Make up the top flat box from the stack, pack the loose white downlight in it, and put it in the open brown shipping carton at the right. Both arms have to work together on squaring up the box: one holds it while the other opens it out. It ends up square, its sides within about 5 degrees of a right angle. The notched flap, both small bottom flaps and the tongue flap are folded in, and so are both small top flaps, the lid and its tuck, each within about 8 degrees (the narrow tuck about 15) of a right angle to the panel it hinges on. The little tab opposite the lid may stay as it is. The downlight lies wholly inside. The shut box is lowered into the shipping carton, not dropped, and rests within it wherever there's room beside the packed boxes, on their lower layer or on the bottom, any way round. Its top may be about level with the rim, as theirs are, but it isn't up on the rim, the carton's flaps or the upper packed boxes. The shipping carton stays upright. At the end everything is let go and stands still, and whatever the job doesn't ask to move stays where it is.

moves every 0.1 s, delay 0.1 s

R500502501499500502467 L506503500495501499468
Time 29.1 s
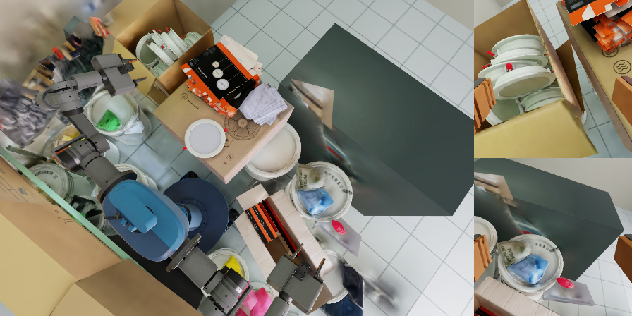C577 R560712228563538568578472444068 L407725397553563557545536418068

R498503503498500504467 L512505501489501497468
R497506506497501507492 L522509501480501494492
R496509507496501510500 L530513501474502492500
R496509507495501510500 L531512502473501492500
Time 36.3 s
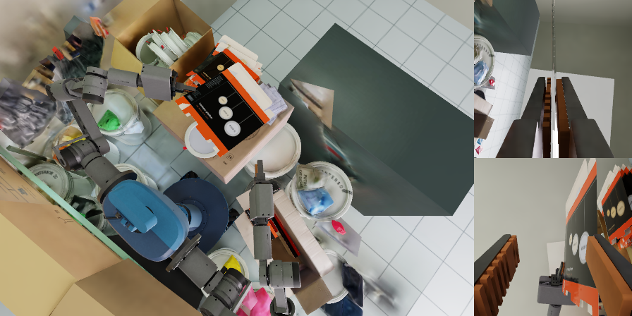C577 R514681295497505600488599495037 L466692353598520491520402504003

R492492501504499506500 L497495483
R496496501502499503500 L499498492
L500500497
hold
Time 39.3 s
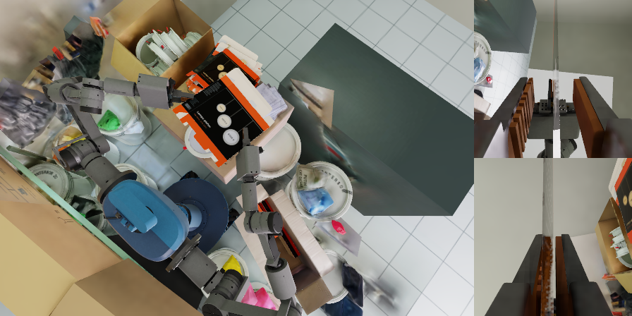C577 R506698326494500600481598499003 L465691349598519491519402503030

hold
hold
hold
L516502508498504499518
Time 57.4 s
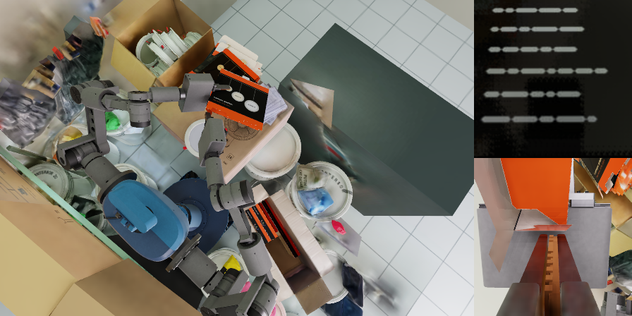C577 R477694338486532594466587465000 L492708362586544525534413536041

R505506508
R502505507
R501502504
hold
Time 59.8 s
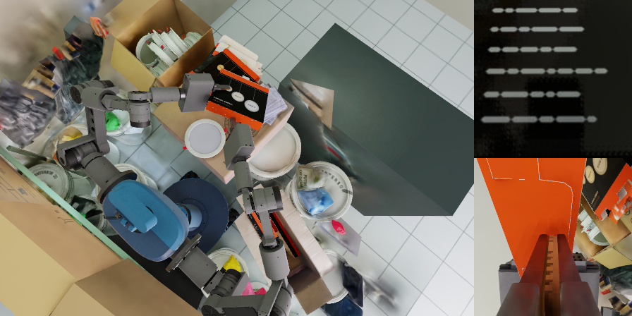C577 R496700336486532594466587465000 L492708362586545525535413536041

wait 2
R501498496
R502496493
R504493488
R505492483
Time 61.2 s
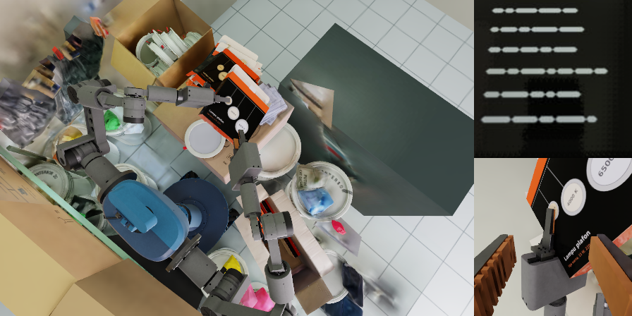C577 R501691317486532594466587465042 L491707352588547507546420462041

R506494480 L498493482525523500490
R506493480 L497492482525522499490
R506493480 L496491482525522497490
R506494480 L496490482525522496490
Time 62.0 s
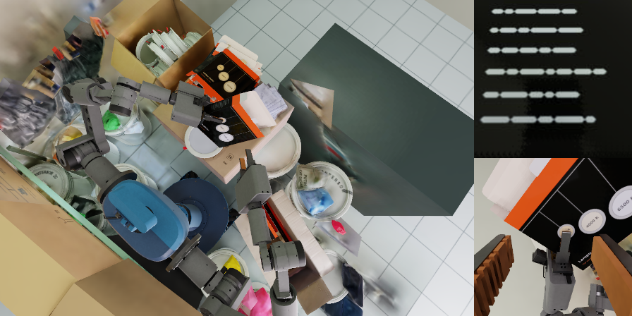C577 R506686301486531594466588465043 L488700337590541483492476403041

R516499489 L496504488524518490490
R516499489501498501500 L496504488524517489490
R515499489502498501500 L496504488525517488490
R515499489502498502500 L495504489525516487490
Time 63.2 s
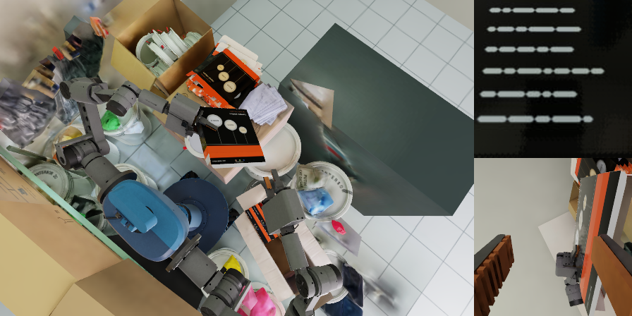C577 R525685286478522595466590471043 L482703323588520456464587467041

R502500498 L499500499504502497490
hold
hold
hold
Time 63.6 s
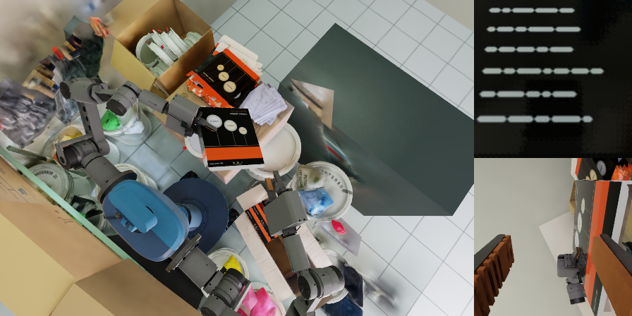C577 R525686286477523595466589471043 L481703322587519455466589471041

hold
R491508499501499500495
R482516498501500500495
R481518498501501500493
R481518498501500499493
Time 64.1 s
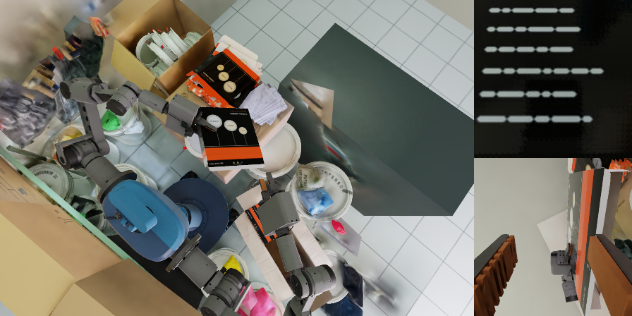C577 R518691285477522595466590471035 L481703322587519455466589471041

R478520507500500500493
R476522517500500500493
R482516519
R490509518
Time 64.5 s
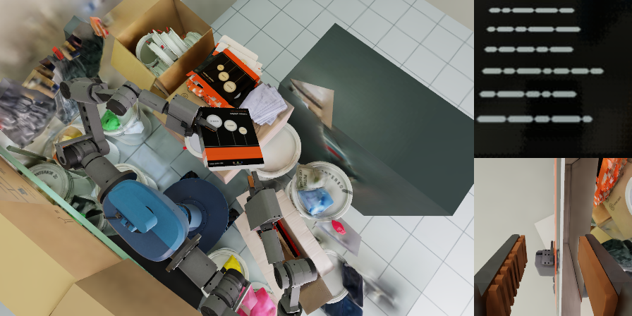C577 R510699290477521595467590472027 L481703322587519455466589471041

R494505514500500500495
R496503511500500500495
R498502506500500500493
R499501501500500500493
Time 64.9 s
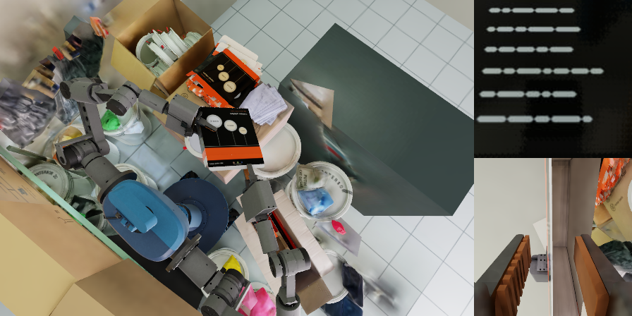C577 R508701295477521595467590472020 L481703322587519455466589471041

R500500500500500500493
R501500500500500500493
R500500500500500500494
R500500500500500500495
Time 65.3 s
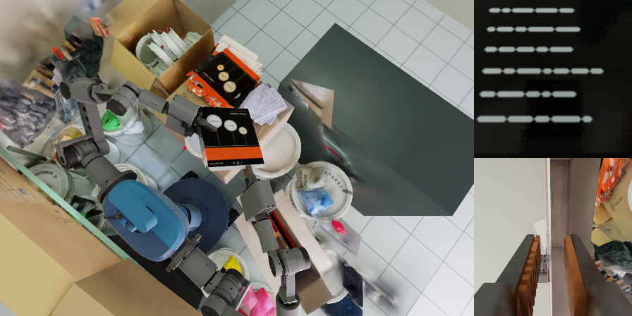C577 R508701295477521595467590472009 L481703322587519455466589471041

R500500500500500500495
R500500500500500500495
hold
hold
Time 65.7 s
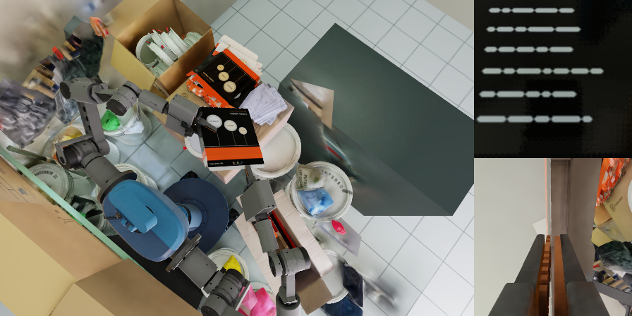C577 R508701295477521595467590472002 L481703322587519455466589471041

hold
hold
R500500500500500500507
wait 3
R502494502502501501500
R504488504505502501500
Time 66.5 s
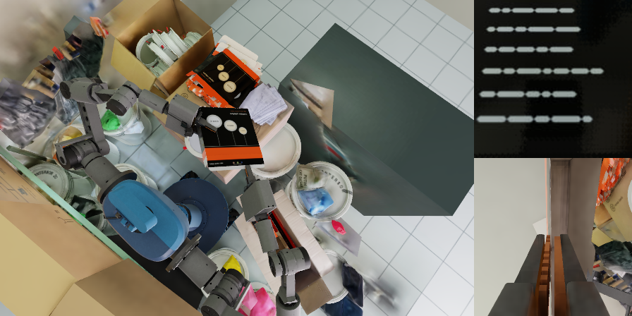C577 R508700295477521595467590472002 L481703322587519455466589471041

R504488507507503501500
R504489509508504501500
R503491511509504501500
R501492512509504501500
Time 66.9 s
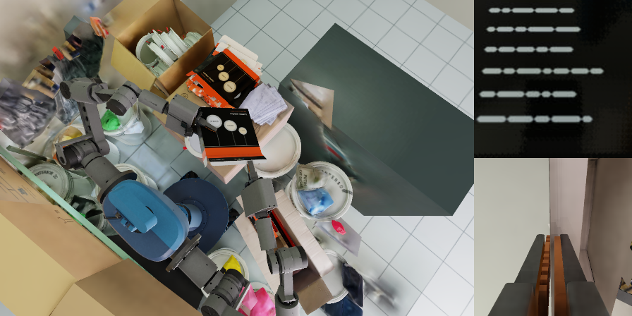C577 R510695299482508598464592486002 L481703322587519455466589471041

R500495512507503501500
R500497511507503501500
R499499509505502501500
R499500507504501500500
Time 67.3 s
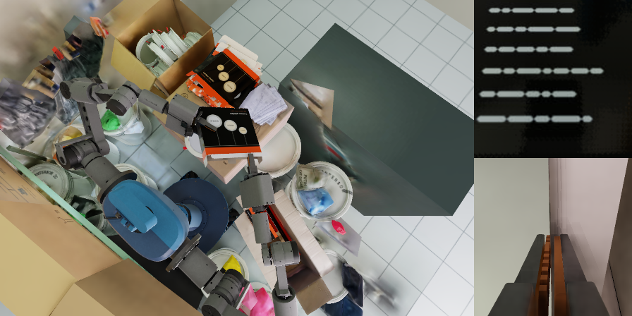C577 R510693304487498599462592497002 L481703322587519455466589471041

R500500503
hold
R500500500500500500516
R500500500500500500516
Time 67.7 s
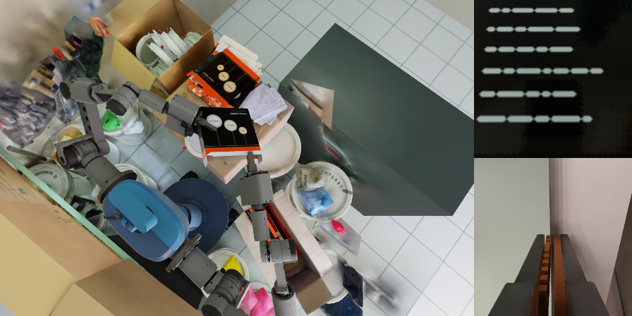C577 R510693305487495599462592499014 L481703322587519455466589471041

hold
hold
hold
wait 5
R501501493500500500512
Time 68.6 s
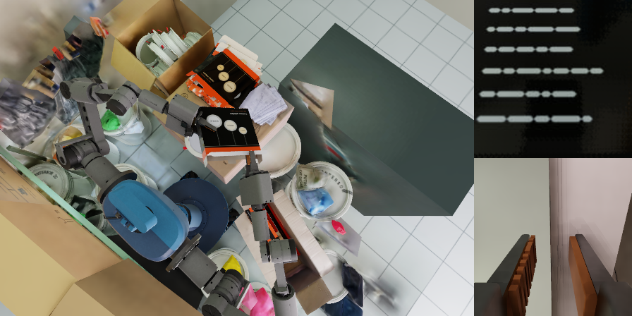C577 R510693305487495599462592499018 L481703322587519455466589471041

R502501485500500500512
R503507479498499498500
R504513477496498496500
R503524485494496494500
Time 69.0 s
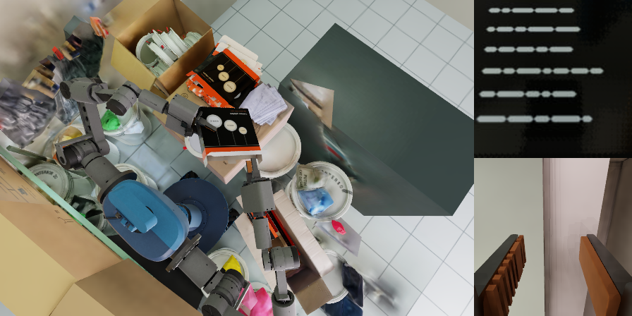C577 R511696297485499599466594496029 L481703322587519455466589471041

R501534494493494491500
R498537495493492490500
R495536492494489489500
R492535492495487489500
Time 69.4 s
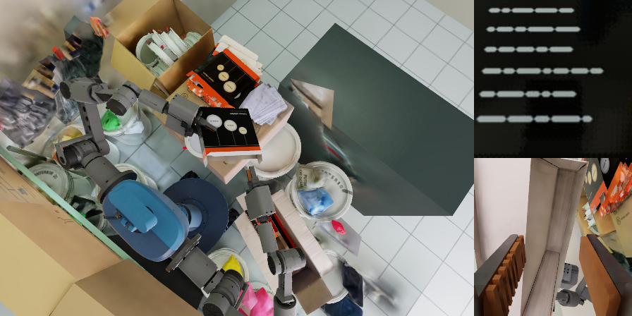C577 R510710294476510596482597485029 L481703322587519455466589471041

R490535493495487490500
R491538501495488491500
R492540509495488492500
R490541510495488492500
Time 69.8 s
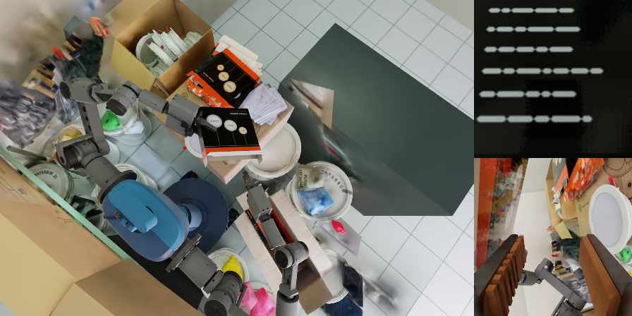C577 R506728294459524588505597476029 L481703322587519455466589471041

R488541509495487492500
R487539508496486494500
R485539507497486495500
R491530518496488495500
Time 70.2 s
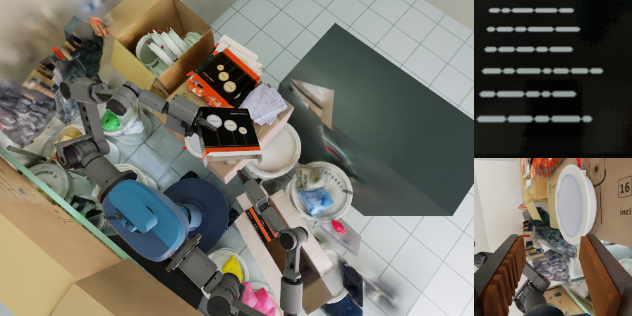C577 R501745297445534576521594473029 L481703322587519455466589471041

R497520529495489496500
R494518531496489497500
R490519530496489497500
R487517525497491497500
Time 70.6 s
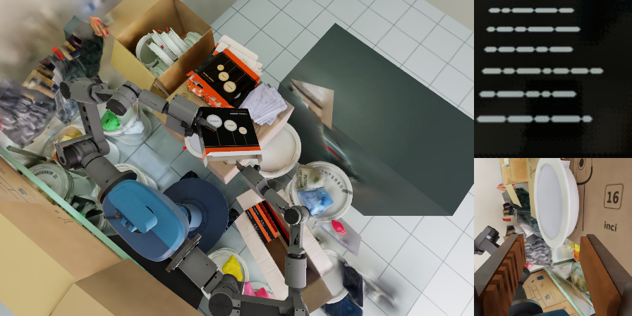C577 R499754310436542564531591471029 L481703322587519455466589471041

R486514521497492498500
R490510514498494499500
R492507510499496499500
R496504505
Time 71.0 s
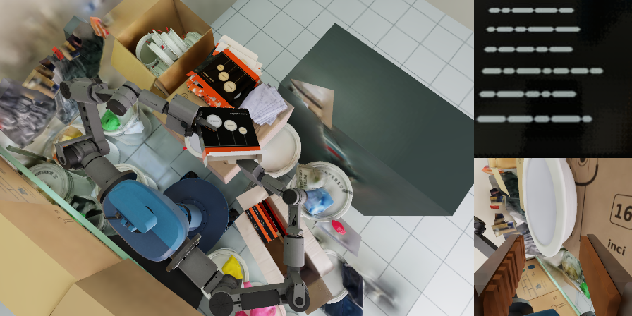C577 R495758317432545557535589472029 L481703322587519455466589471041

hold
hold
hold
R491511506
R481522512
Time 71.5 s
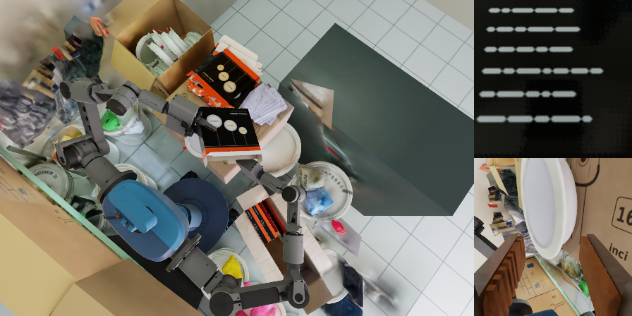C577 R494761318431545557535589472029 L481703322587519455466589471041

R480522513
R483520512
R483513512
R483507513
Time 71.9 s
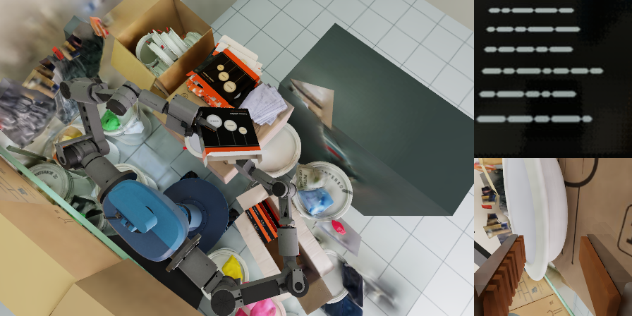C577 R485769324431545557536589472029 L481703322587519455466589471041

R486504511500500500492
R489502508500500500492
R495501504500500500476
R499500501500500500477
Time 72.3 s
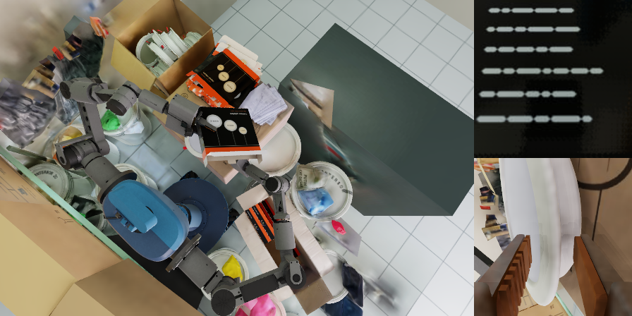C577 R481770327431545557536589472009 L481703322587519455466589471041

R500500500500500500492
R500500500500500500491
R500500500500500500491
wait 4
R501494499502500502491
R502488499504500505491
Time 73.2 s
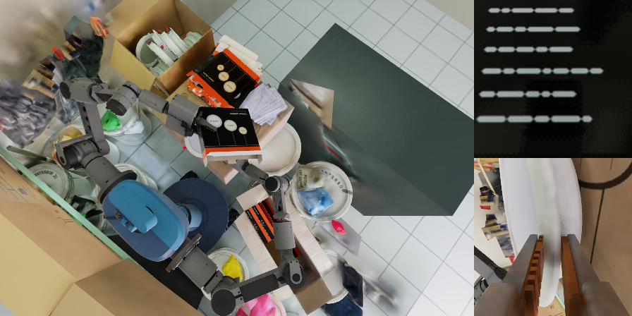C577 R481769327431544557535590473009 L481703322587519455466589471041

R503478498506500509491
R504470497508500511492
R508472492508502510493
R511476488507503509495
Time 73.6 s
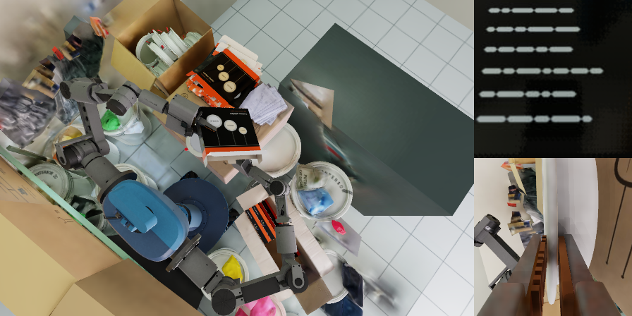C577 R483758325426528562522596484005 L481703322587519455466589471041

R518483479504506505495
R523488471501508502495
R522489467501508500495
R519489465501509501495
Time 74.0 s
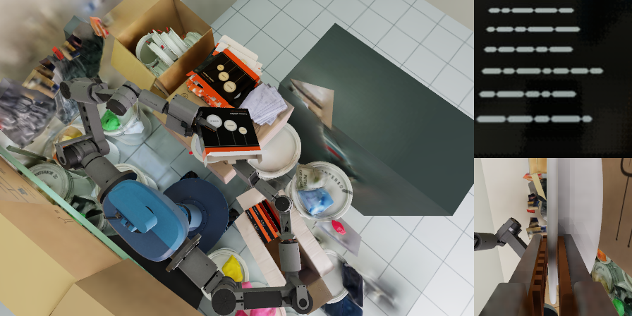C577 R490752314431522569516598486005 L481703322587519455466589471041

R515489464501510501495
R511489463502510501495
R506486464501509501495
R503483465500508501495
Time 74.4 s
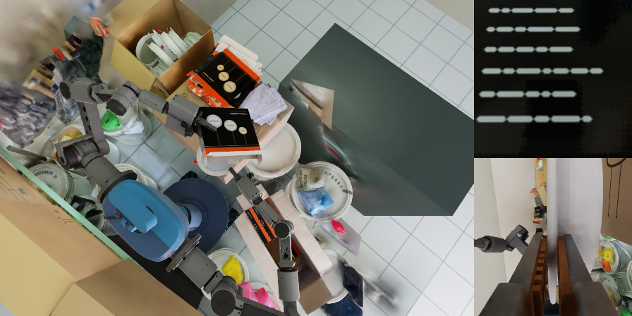C577 R494747298441519578512598485005 L481703322587519455466589471041

R500472469498503498495
R497463473494500497495
R497462471492502496495
R500465468491505495495
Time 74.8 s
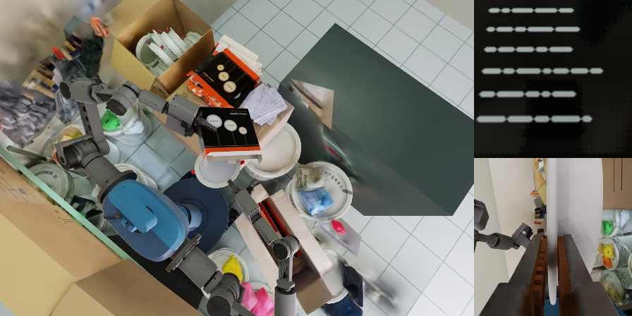C577 R493733285445528579512596475005 L481703322587519455466589471041

R505466466491509495495
R508467464491513496495
R512471463493516497495
R514472463495519498495
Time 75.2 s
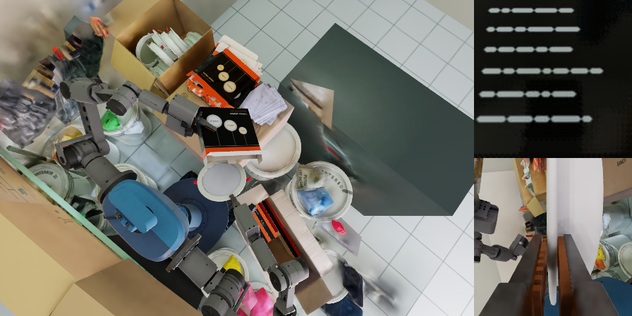C577 R496720269461542582509590458005 L481703322587519455466589471041

R515472462497521501495
R516473462499521502495
R514465476498517504495
R511456490496514506495
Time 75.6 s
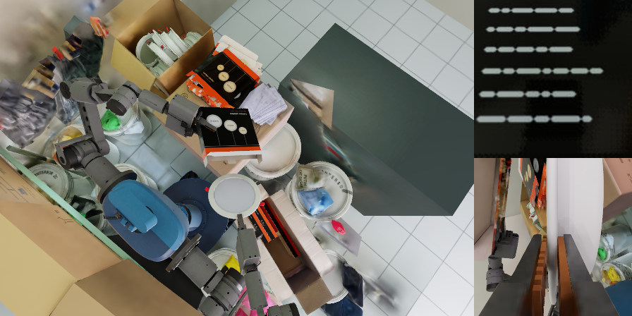C577 R503709256484545588492588454005 L481703322587519455466589471041

R504459494496512506495
R499465494497510506495
R498476495498507504495
R499484497498505502495
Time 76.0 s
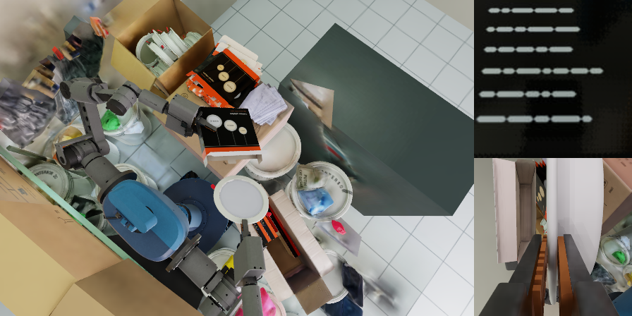C577 R505692252495548588474584452005 L481703322587519455466589471041

R500492499
R499498501
hold
hold
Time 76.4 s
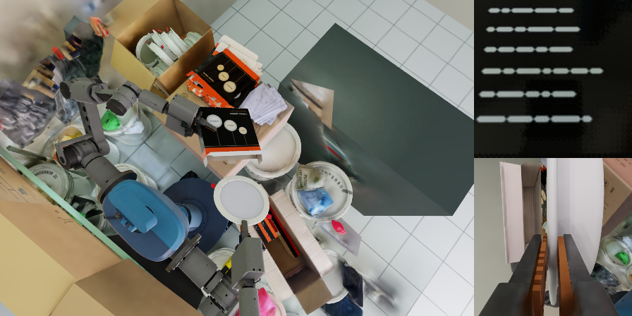C577 R505689252497549587472583452005 L481703322587519455466589471041

hold
R503485510
R506471520498500499495
R503480523
R499491523
R498496518
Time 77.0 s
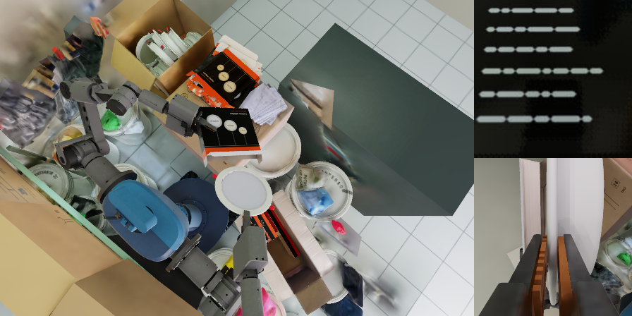C577 R506681261497550586472583451005 L481703322587519455466589471041

R497500515
R498501514
R498502512
R498502510501500500495
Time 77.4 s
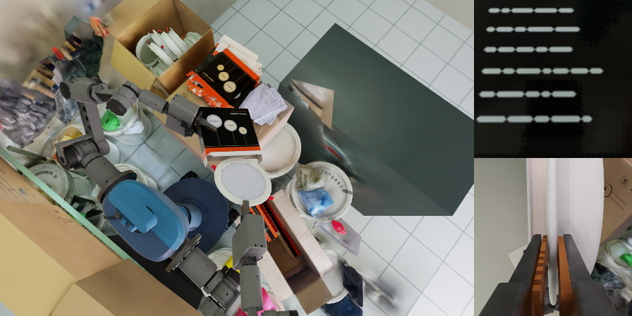C577 R505681266497550586473583451005 L481703322587519455466589471041

R498501509502501500495
R497504507503502501495
R496507506504501501495
R496509506505502500495
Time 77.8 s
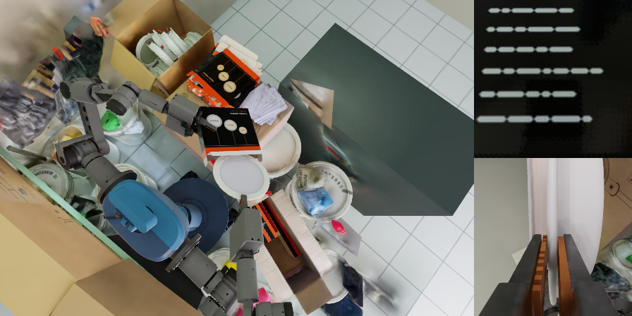C577 R504683270498547588472584455005 L481703323588518455466589470041

R495510507506503501495
R492514513508503501495
R490518520509503501495
R490517527507503501495
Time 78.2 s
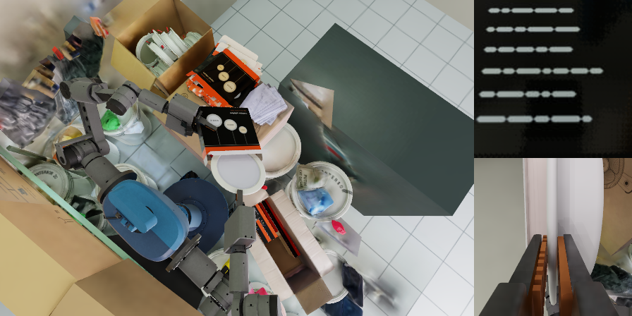C577 R501688275502538592468588464005 L481703323588518455466589470041

R489515533506502500495
R489513536504501500495
R490512537
R490511536
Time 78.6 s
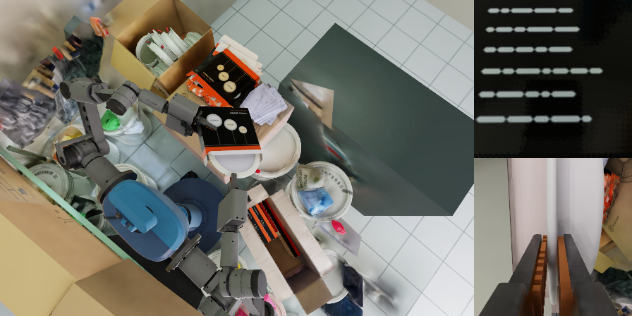C577 R496694291504531595466590473005 L481703323588518455466589470041

R491509534
R495505519
R499502505
hold
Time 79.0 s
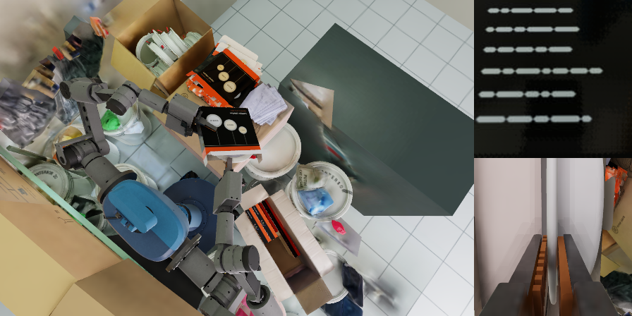C577 R494697300504531595467590472005 L481703323588519455466589471041

hold
hold
R500499500501500500514
R500500500501500500513
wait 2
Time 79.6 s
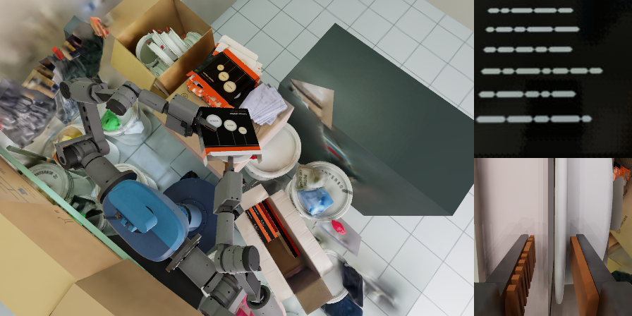C577 R494697300504530595467590473018 L481703323587519455466589471041

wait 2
R500497488
R500493477
R508499486500500500482
R516508497500500500482
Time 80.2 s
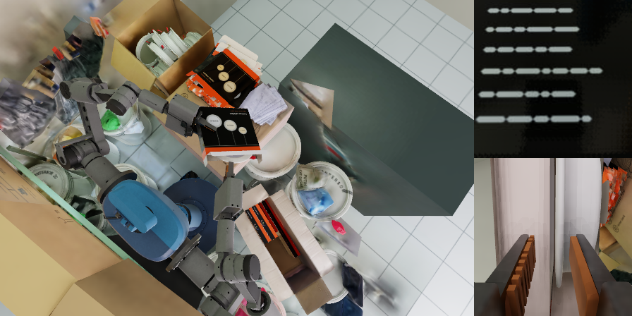C577 R495695295504530595467590473009 L481703323587519455466589471041

R519511500501499501500
R519511500
R509508508
R498505517
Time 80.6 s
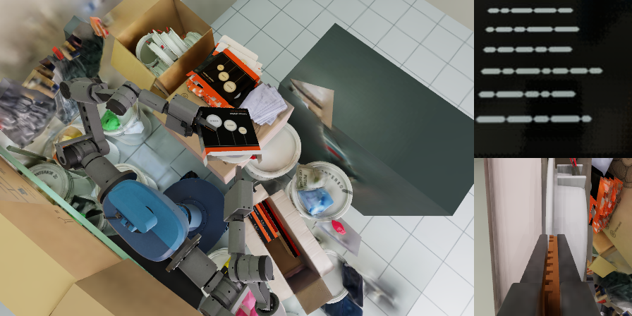C577 R502700296503529596466590473000 L481703323587519455466589471041

R495505518
R495504517
R496503513
R498503510
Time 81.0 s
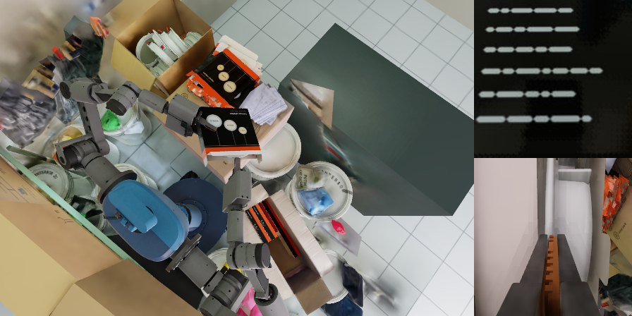C577 R500701302503529596466590473000 L481703323587519455466589471041

R499501505
hold
hold
hold
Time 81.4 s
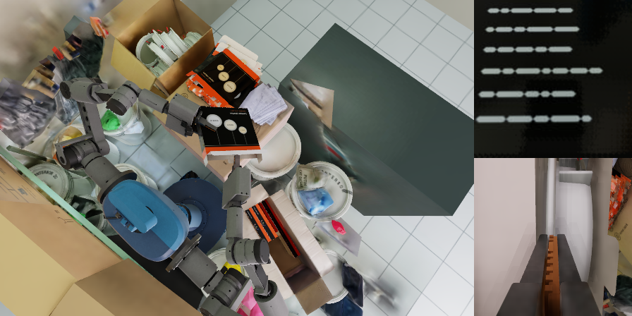C577 R500702304503529596466590473000 L481703323588519455466589470041

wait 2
R500501502
R499501503
R499500502
hold
R517508486
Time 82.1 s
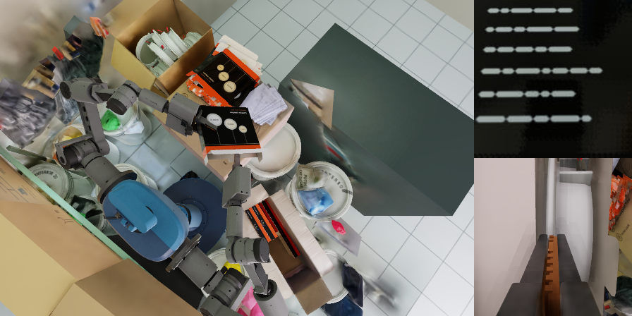C577 R500701305504529596466590474000 L482703324588519456466589470041

R534516472
R535513480
R529510492
R526509495
